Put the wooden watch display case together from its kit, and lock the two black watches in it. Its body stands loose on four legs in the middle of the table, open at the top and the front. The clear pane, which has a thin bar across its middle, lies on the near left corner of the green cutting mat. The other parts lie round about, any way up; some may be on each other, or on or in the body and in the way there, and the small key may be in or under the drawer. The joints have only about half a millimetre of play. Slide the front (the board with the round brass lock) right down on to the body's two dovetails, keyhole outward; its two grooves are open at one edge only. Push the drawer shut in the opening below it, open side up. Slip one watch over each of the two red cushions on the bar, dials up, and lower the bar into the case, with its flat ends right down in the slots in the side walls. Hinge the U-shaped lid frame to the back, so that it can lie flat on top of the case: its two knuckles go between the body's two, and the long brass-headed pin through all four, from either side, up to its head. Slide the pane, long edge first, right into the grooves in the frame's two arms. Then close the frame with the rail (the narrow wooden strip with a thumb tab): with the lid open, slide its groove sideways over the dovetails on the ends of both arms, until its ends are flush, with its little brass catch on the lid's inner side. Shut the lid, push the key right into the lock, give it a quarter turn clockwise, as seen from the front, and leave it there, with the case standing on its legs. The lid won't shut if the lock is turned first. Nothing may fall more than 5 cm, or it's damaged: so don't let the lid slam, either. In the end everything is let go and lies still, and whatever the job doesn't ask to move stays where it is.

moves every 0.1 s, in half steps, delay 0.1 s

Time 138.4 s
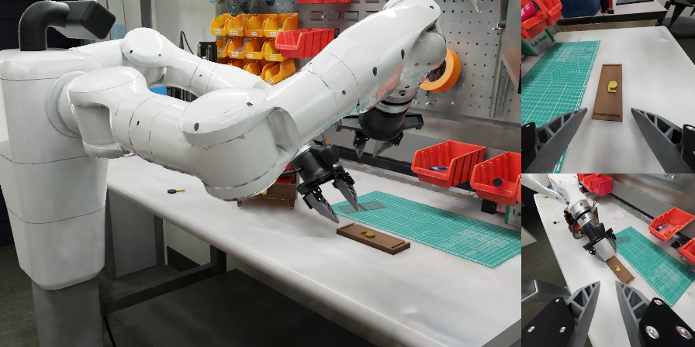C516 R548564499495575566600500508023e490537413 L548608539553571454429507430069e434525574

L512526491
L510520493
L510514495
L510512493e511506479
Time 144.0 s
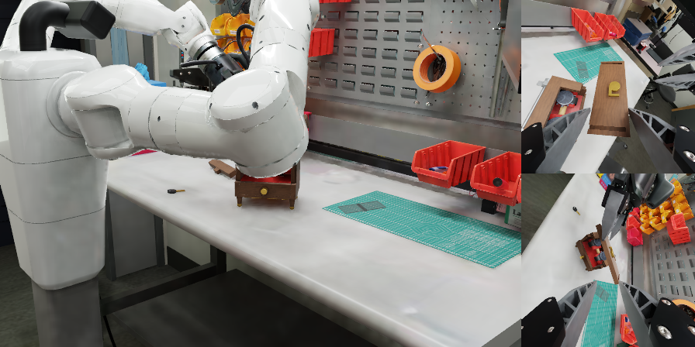C516 R514545550506564577542429556035e499532424 L496556574560567456489453413058e375492596

R470490542503484482500 L456460533490486507490
R472492536503486484500 L464466528492488506490
R482492527501490488500 L473474522494490504490e477480481
R483490525501490488500 L487488515496494502490e491478481
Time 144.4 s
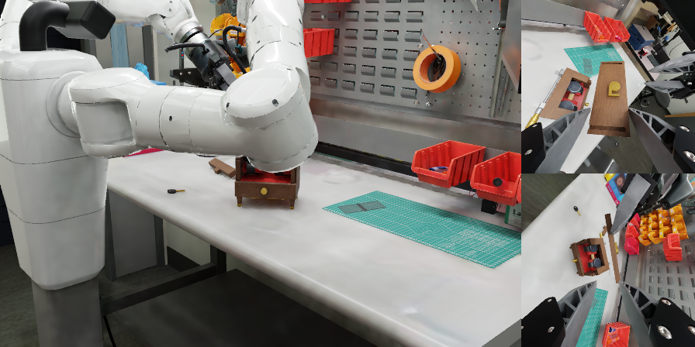C516 R509544557506562578530424558035e503532429 L489550579560567457498447415058e368491595

R485490523501492490500 L494500506
R485490521502494492500 L498504502
R489492517502494492500
R491494515504494492500 Le505484486
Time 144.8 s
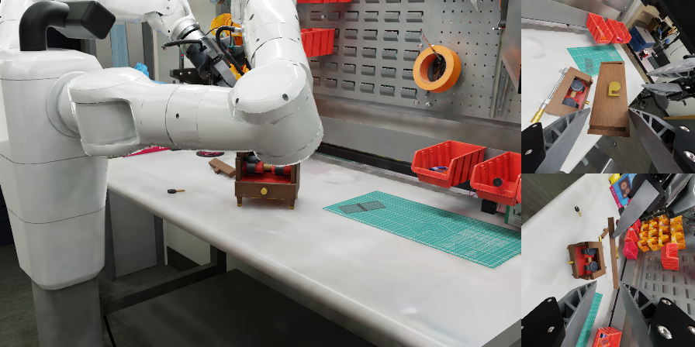C516 R506542561505562579522423559035e505531433 L487549580560567457500446416058e367489593

R493494512502496494500 Le507480482
R491496513500496494500
R491496513502496494500
R495496510502496494500
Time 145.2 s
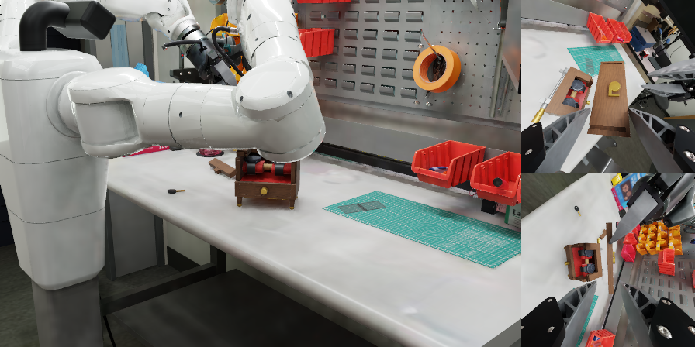C516 R504541564505560579516421559035e506531435 L487549580560567457500447415058e368486591

R496498506 Le507484486
R500500502 Le507486486
hold
hold
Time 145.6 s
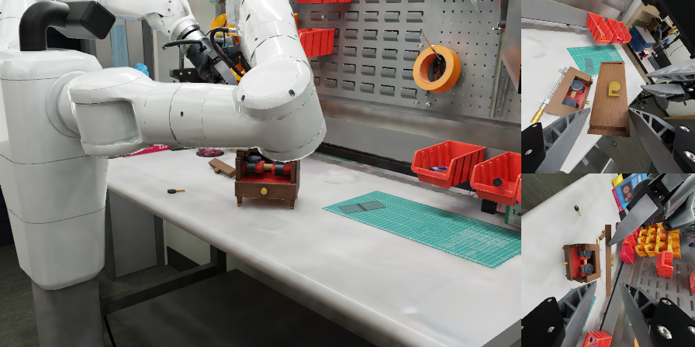C516 R504541565505560580514420559035e506530435 L487549580560567457500446416058e368485590

hold
hold
hold
hold
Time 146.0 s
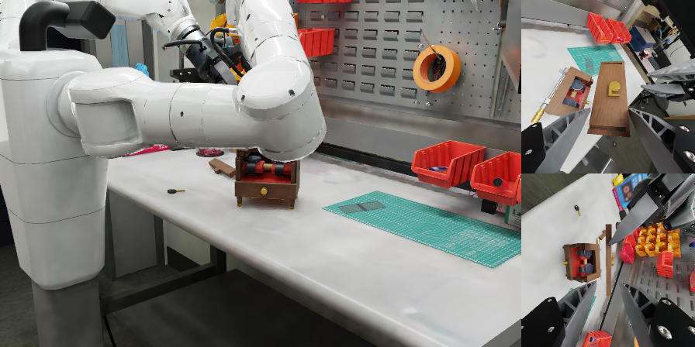C516 R504541565505560580513420559035e506530436 L487549580560567457500446416058e368485589

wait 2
R499512516
R500522532
R497522522
R499520518
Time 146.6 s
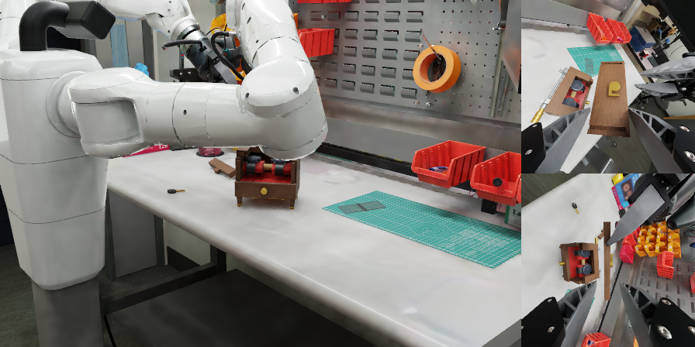C516 R504543568505560580513420559035e507531438 L487549580560567457500446416058e368485589

R499518522
R497520522
R499516518
R501514516
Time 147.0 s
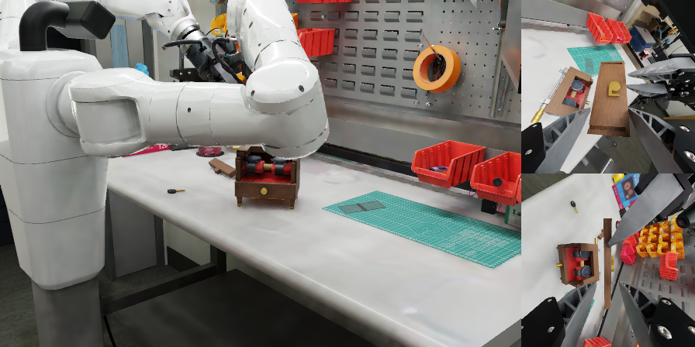C516 R504546572506560580513420559035e508531441 L487549580560567457500446416058e368485589

R499512514
R498508508
R498508506
R501510510
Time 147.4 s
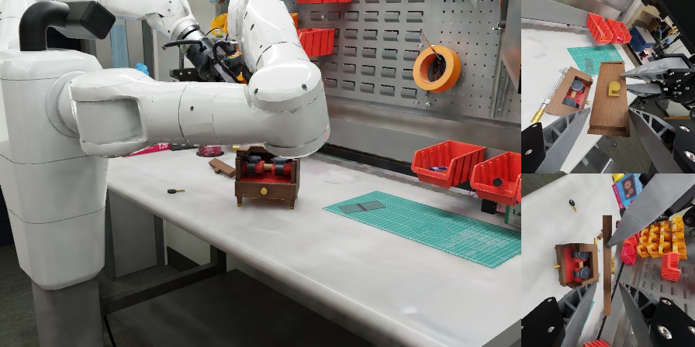C516 R504547574506560580513420559035e509531443 L487549580560567457500446416058e368485589

R499514512
R498510508
R498506504
hold
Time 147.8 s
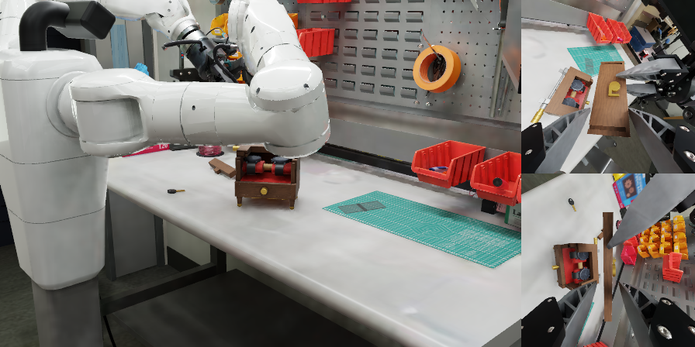C516 R504549576505560580513420559035e510531444 L487549580560567457500446416058e368485589

hold
hold
R500502500498500502465
R500502500498500500465
R500500500498500500479
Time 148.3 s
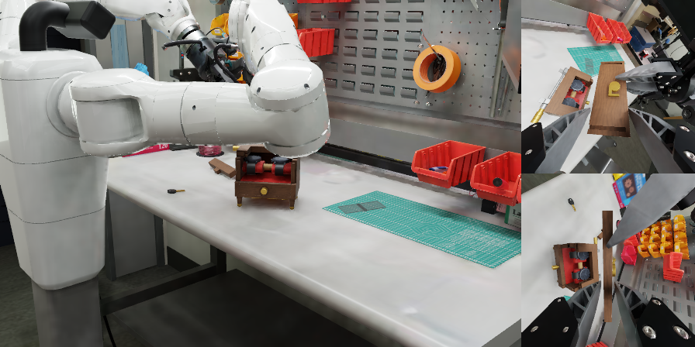C516 R504549576505560580514421559012e510531444 L487549580560567457500446416058e368485589

R498500500500500500489
R498500500500500500489
R498500500500500500489
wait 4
L500498502500500500514
L500500500500500500509
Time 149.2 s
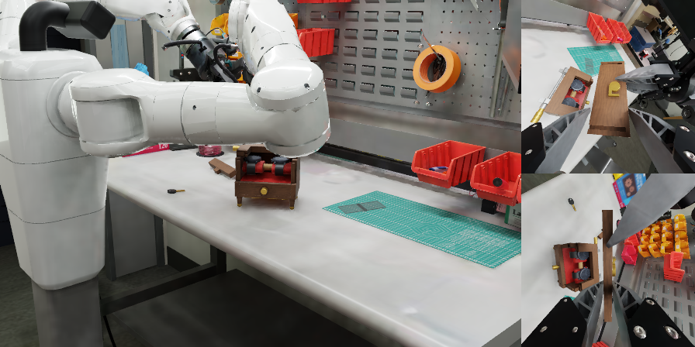C516 R504549576506560579514421559012e510531444 L487549580560567457500446416059e368485589

L500500500500500500507
hold
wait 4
L488486509
L477474517
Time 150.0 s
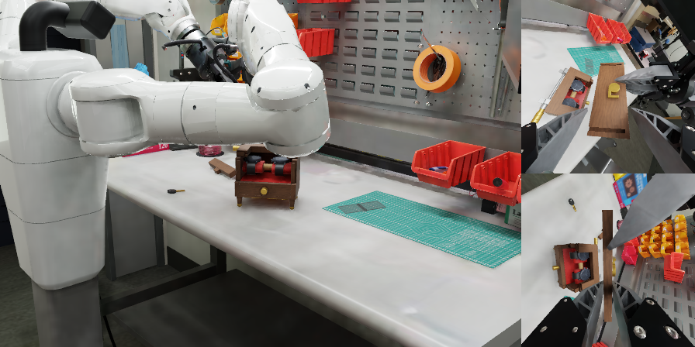C516 R504549576505561579513421559012e510531444 L487549580560567457500446416067e368485589

L473462526
L471464526e479486483
L471464524e483482477
L470468528
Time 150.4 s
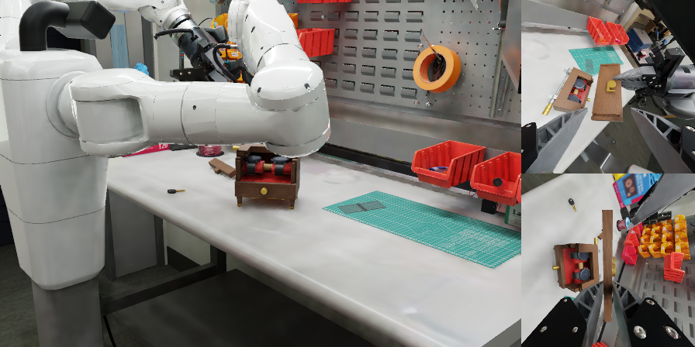C516 R504549576505560579514421559012e510531444 L482542583560567456499446416067e364484588

L483480519
L496490508
hold
hold
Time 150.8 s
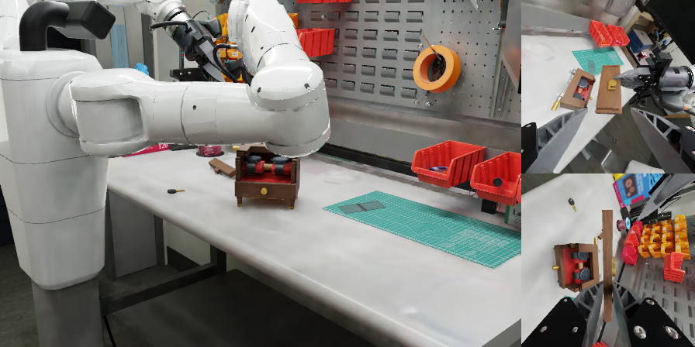C516 R504549576505560579514421559012e510531445 L479539586560567457499446416067e362484587

R502510500488500501490 L488514527510504497500
R504520500478500501490 L475528550518508495500
R506518504478500501490 L473530554518508493500
R508518504478500501490 L475528554518508493500e488502499
R508520506476500501490 L473530556518508495500e492496494
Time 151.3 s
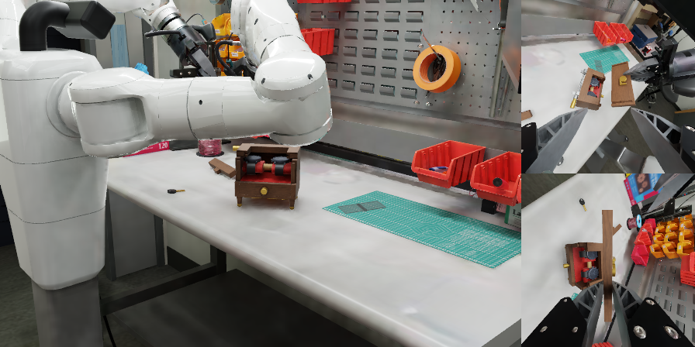C516 R505554576504573568515432572012e512528453 L474545596561570462491459409067e358487589

R506520506478500499490 L471534560520506497500
R506520506478502499490 L473532558518506493500
R506522504476502501490 L471532558520508493500
R506520504478500501490 L471532556518508495500
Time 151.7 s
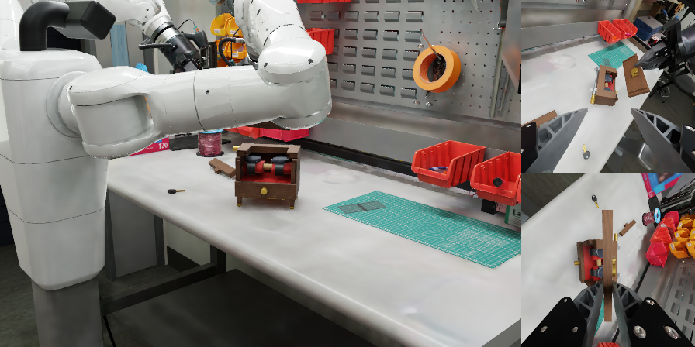C516 R505558576504583556515444581012e512524462 L469551607561573469486471405067e356488590

R508520504478500499490e492460541 L473530554518508495500
R508522504476500499490e487452543 L473532558520508493500
R510520501476502499490 L473532556518506495500
R508520502476502501490 L473530556518506495500
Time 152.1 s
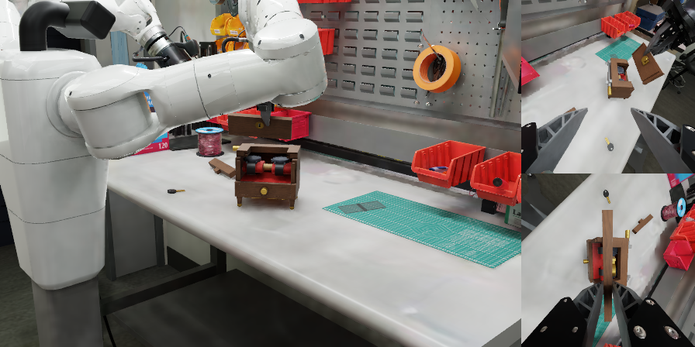C516 R506563576503591541516459590012e511517471 L463557619563574476479486403067e352492592

R504520502478500501490 L475528552516506495500
R504516504482500501490e482462535 L477526543514506495500
R504514502486500501490e480458527 L482522535512504495500
R512506499492502496490 L489512521
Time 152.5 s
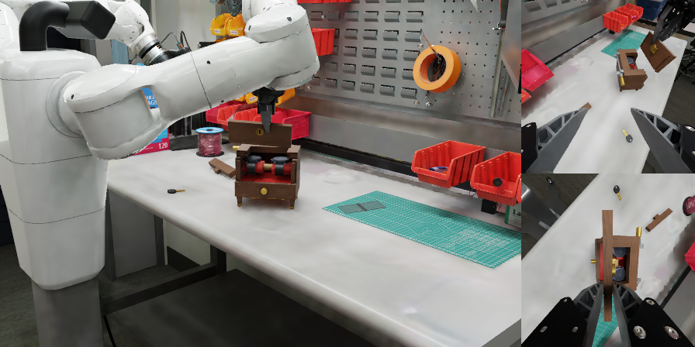C516 R506567577501596528516473595012e508512480 L458563628564574481474498404067e349495593

R508512502486502499490 L496504508
R504520502478500501490
R504522504478500501490e469472554
R504514502488500501490e474468530
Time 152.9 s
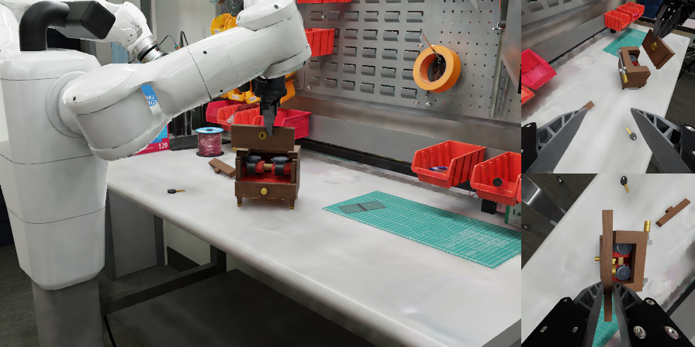C516 R507570577501599516517484597012e504508487 L457564630565574482474500404067e349496593

R512506499490502497490
R508510500486502499490
R502516502484500501490
R508514500484500501490
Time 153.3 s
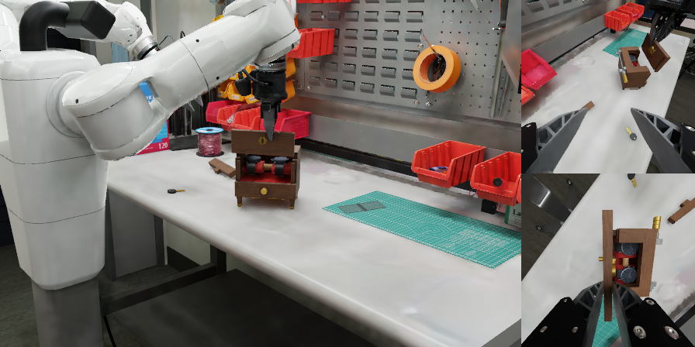C516 R508573577500600507517493598012e499504494 L457564630565574482474500404067e349496593

R512510499486500499490
R512506499492502496490
R508502498
hold
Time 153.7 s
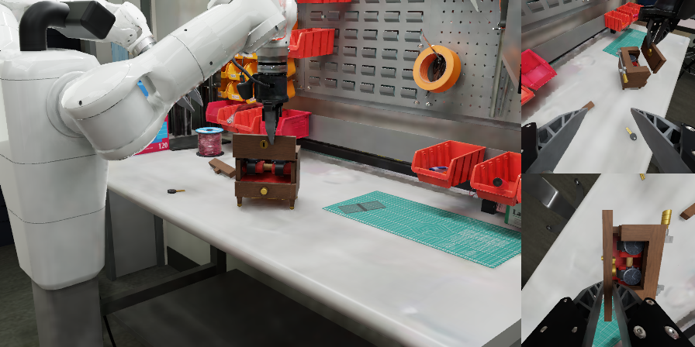C516 R509575577500600499517501599012e494501501 L457564630565574482474500404067e349496593

hold
hold
R500506500502500498490
R502512500502502496490
R504510498
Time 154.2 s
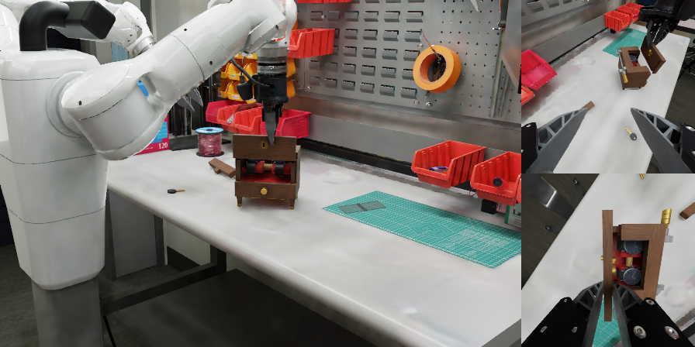C516 R509575577501600500517500598012e493500500 L457564630565574482474500404067e349496593

R504504502e484482505
R504502506e479478509
R508504504
R506508500
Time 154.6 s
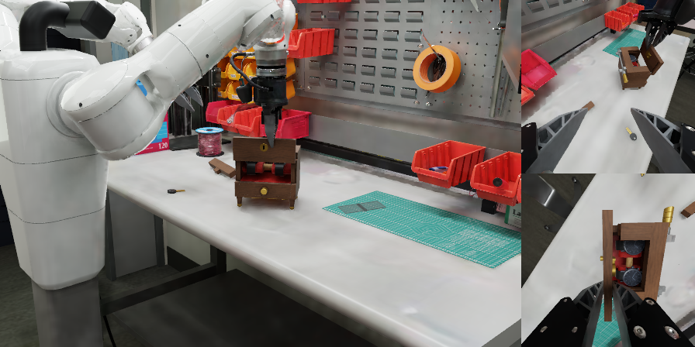C516 R509576577502600500518500598012e491498501 L457564630565574482474500404067e349496593

R502510500
R500512502e488488503
R500514500e486486505
R504514498
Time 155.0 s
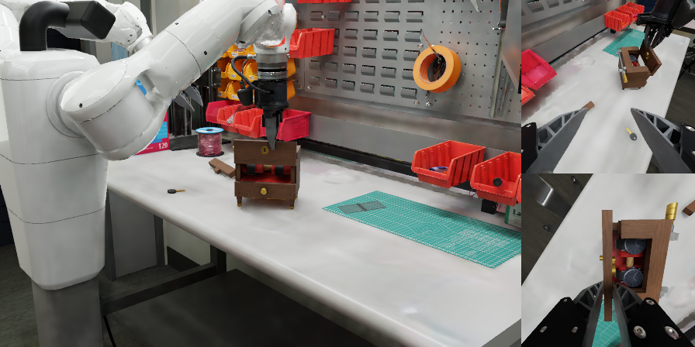C516 R509578578502600500518500598012e490497501 L457564630565574482474500404067e349496593

R502512500
R502514500
R500518500
R500518500e488492505
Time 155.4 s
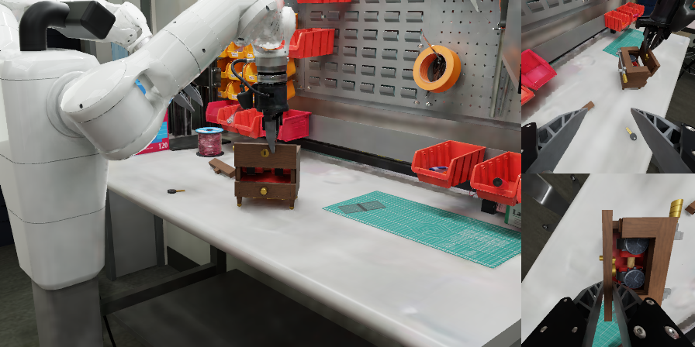C516 R509581578502600500518500598012e489496502 L457564630565574482474500404067e349496593

R502516500e486490505
R504514498
R502512498
R500514498
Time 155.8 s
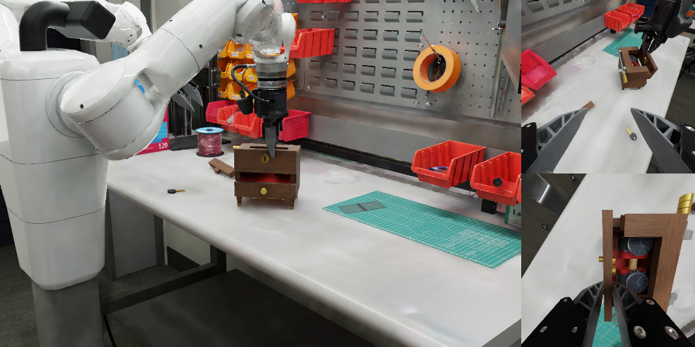C516 R509583577502600500518500598012e488496503 L457564630565574482474500404067e349496593

R502516500
R502514500
R502516498e490494505
R500516498e490494505
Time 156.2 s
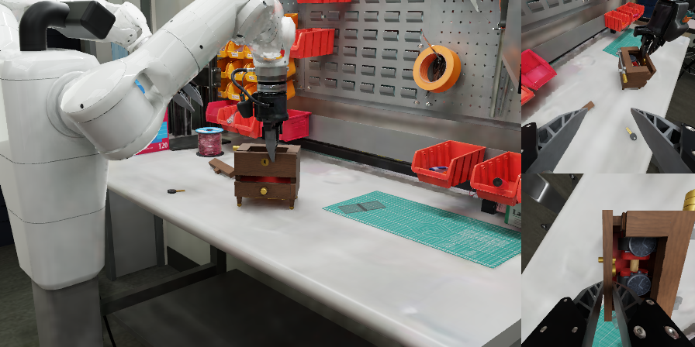C516 R509586578502600500518500598012e488496503 L457564630565574482474500404067e349496593

R504512498
R502512500
R502516500
R502518498
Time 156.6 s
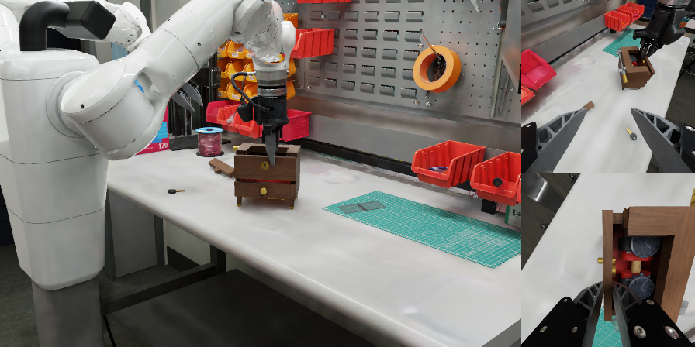C516 R509588578502600500518500598012e488496504 L457564630565574482474500404067e349496593

R500516498
R500510498
R502506500e492496504
R502504500e492496504
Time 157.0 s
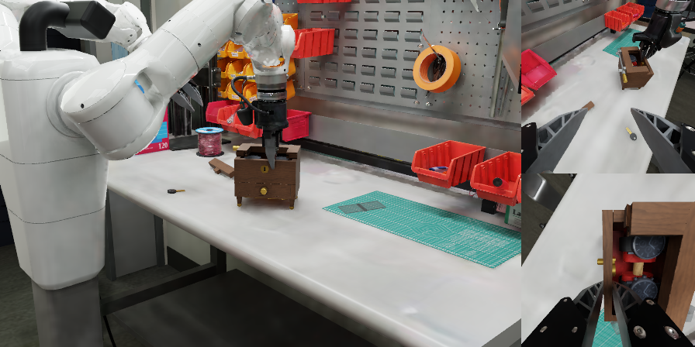C516 R509590577502600500518499598012e488496504 L457564630565574482474500404067e349496593

R502504498
R502504498
R502504498
R500504500
R500504500
R500502498500500500514
R500500498500500500509
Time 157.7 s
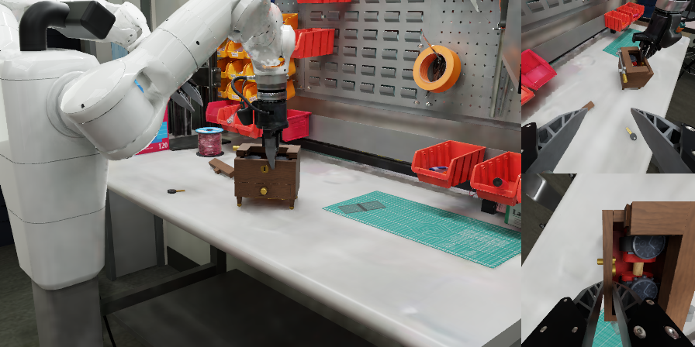C516 R509590578502600500518499598013e487495504 L457564630565574482474500404067e349496593

R500500498498500500507
hold
R500478500
R498458500
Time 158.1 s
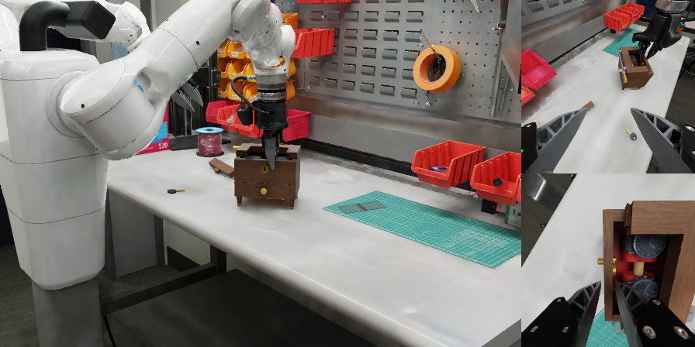C516 R509589577502600499518501598021e487495504 L457564630565574482474500404067e349496593

R498444504
R498442504504498500500
R498464504
R498486504
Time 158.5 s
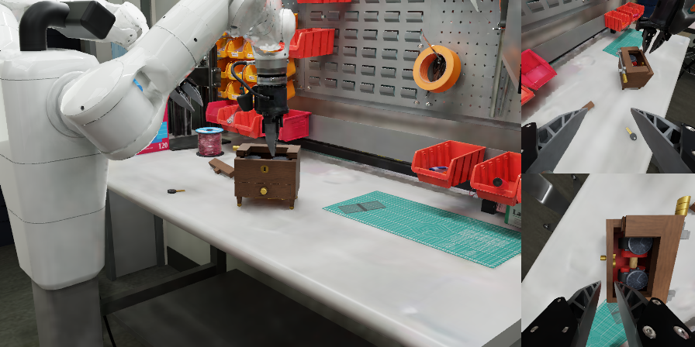C516 R510580577502600500518500598021e485493503 L457564630565574482474500404067e349496593

hold
hold
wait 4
R530492498500492494540
R560486496499486486540
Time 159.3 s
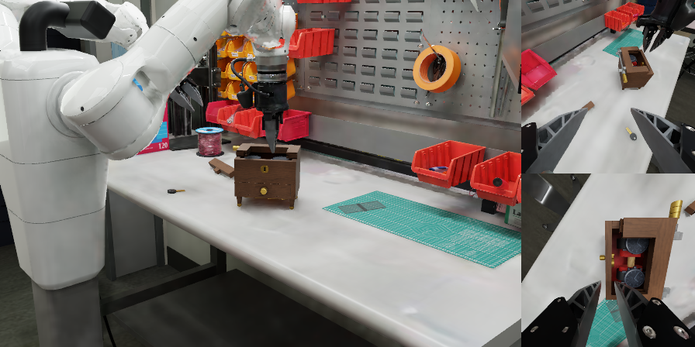C516 R510579577503600500516499599027e485492503 L457564630565574482474500404067e349496593

R570486496499488484534
R570494496501486486515
R574498496501484484506
R570498494499488486500
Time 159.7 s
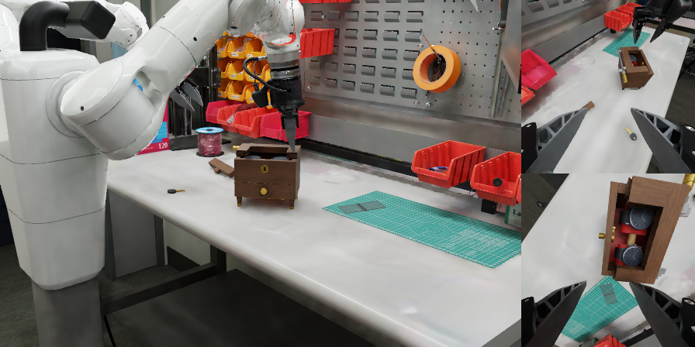C516 R525577577515599502503498600068e486493503 L457564630565574482474500404067e349496593

R570502496499488486500
R576506496501486484500
R570506492501486486500e502502498
R564520492499486486500e506506500
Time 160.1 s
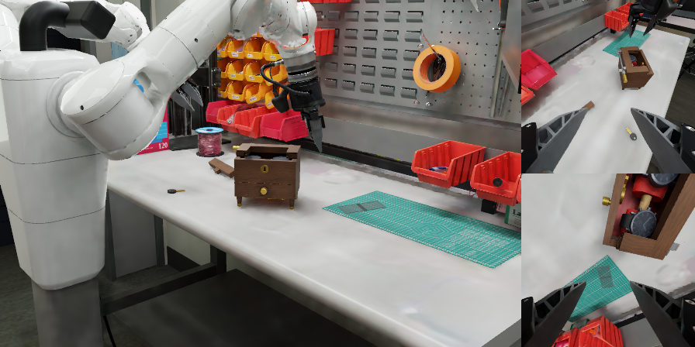C516 R538577577523597504494497600069e487494502 L457564630565574482474500404067e349496593

R568530492499488484500
R556536493499488488500
R546550491498490492500
R536560494498492494500
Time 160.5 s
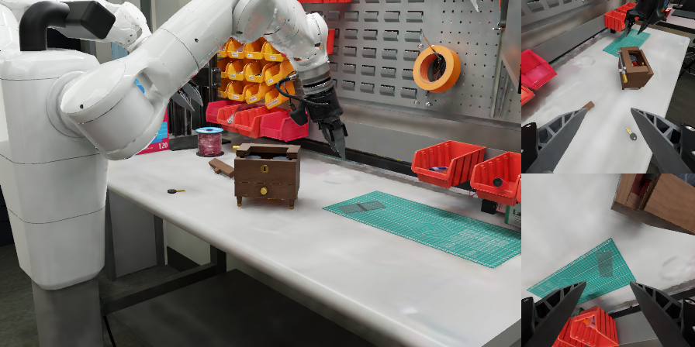C516 R550582576532594507484498599069e489496502 L457564630565574482474500404067e349496593

R532562492500494494500
R520536493
R514530493498498498500
R516530499
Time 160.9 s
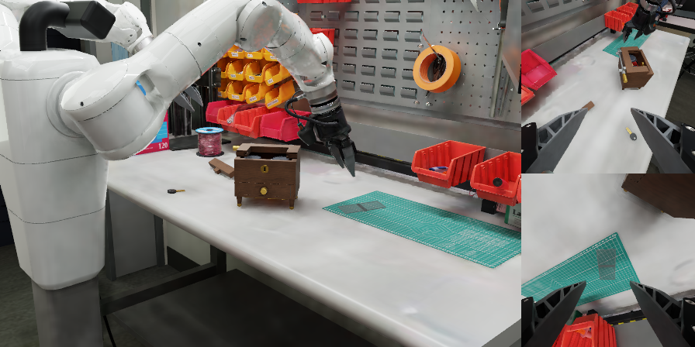C516 R555592576535593508480499598069e492500503 L457564630565574482474500404067e349496593

R514534497500498496500
R512526497
R508522496
R510518495
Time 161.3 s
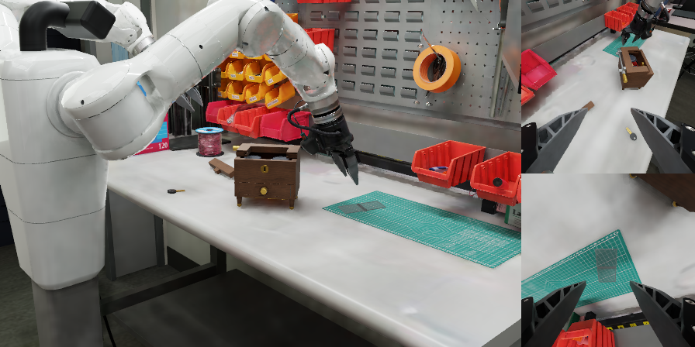C516 R557597576536593509478499598069e492502504 L457564630565574482474500404067e349496593

R510514497500498498500
R510514497
R508516496
R508514496
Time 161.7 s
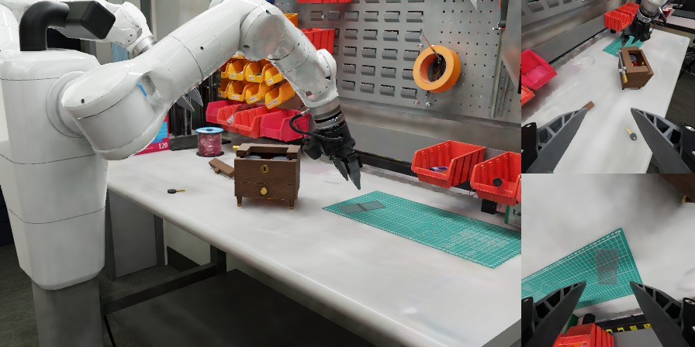C516 R558600576537593509477500597069e493504504 L457564630565574482474500404067e349496593

R506506498
R506502498
R504500498e508504494
R504500498
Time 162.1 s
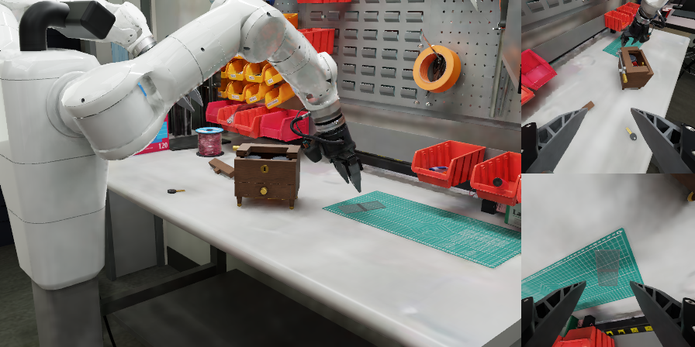C516 R559601575537592509477500597069e494504504 L457564630565574482474500404067e349496593

hold
hold
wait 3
R506522502500500498500
R512538503
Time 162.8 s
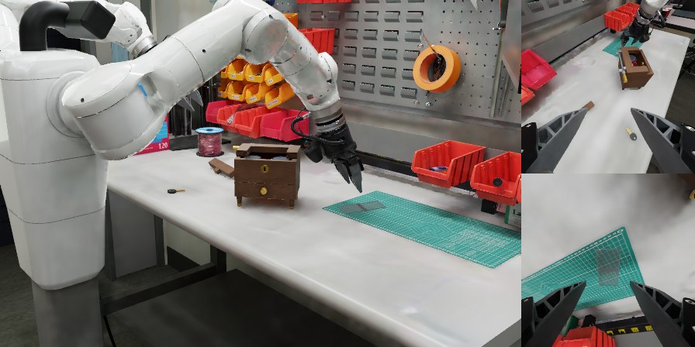C516 R559602575537592509478500597069e494505504 L457564630565574482474500404067e349496593

R508536502
R508526502
R510522501
R508524500
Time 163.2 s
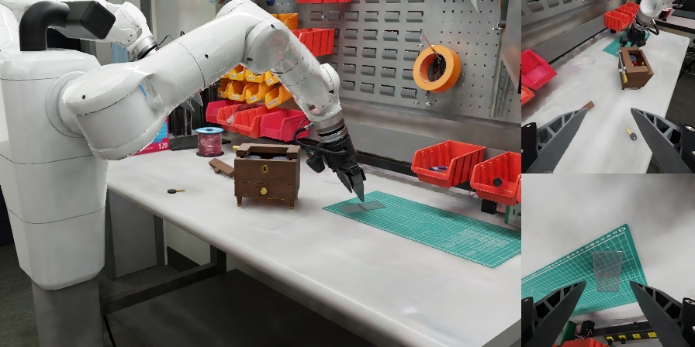C516 R561608576538592509478500597069e495509506 L457564630565574482474500404067e349496593

R506518500
R504510502
R506508502
R506512502
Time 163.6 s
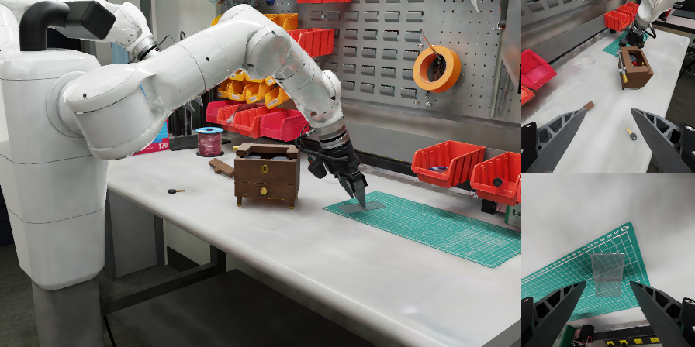C516 R562611576538592509478500598069e496512507 L457564630565574482474500404067e349496593

R504514500
R504514500
R504510500
R502504500
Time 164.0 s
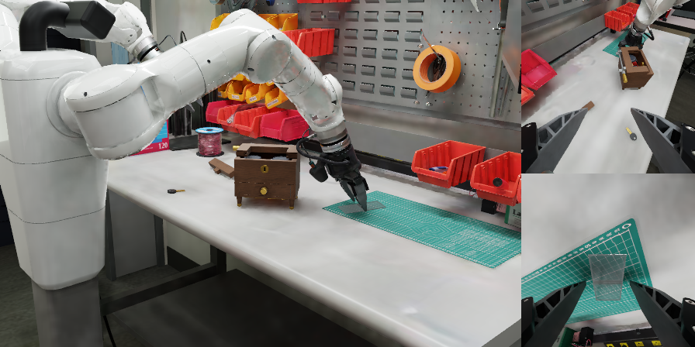C516 R563614576538592509478500598069e496514507 L457564630565574482474500404067e349496593

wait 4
R500502498
R500506498
R500506500
R500508500
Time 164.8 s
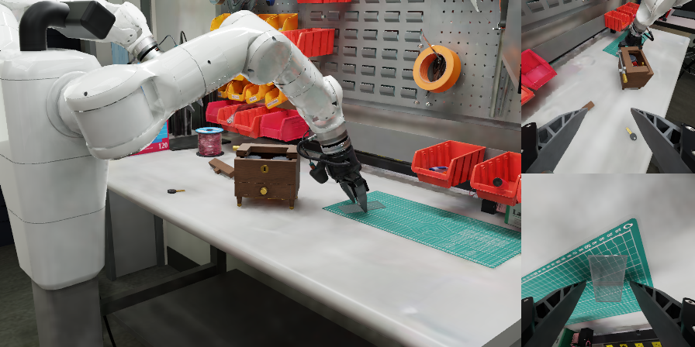C516 R563614576538592509478500597069e496514508 L457564630565574482474500404067e349496593

R502506500
R502506500
R502506500
R500506500
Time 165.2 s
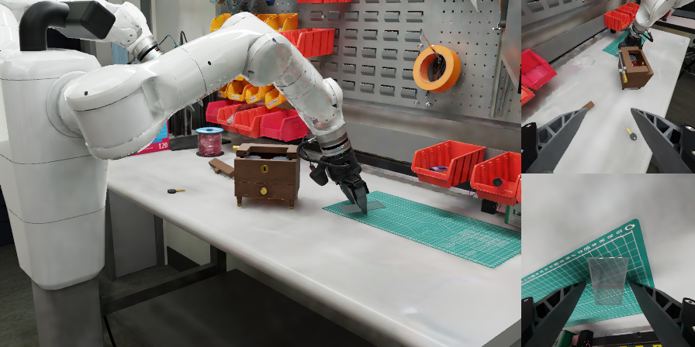C516 R563616576538592509478500597069e496515508 L457564630565574482474500404067e349496593

R500506500
R498506500
R500500500
hold
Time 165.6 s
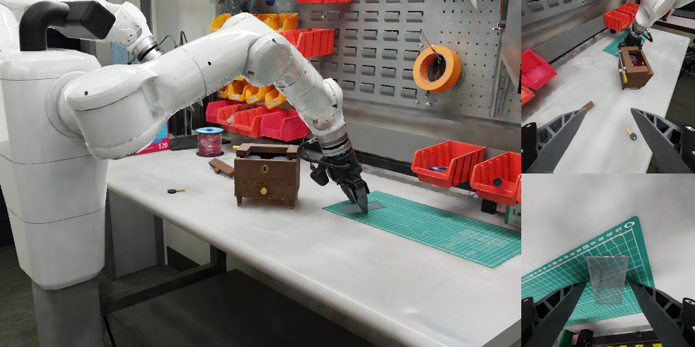C516 R563616576538592509478500597069e496515508 L457564630565574482474500404067e349496593

hold
hold
R500502500500500500460
R500500500500500500460
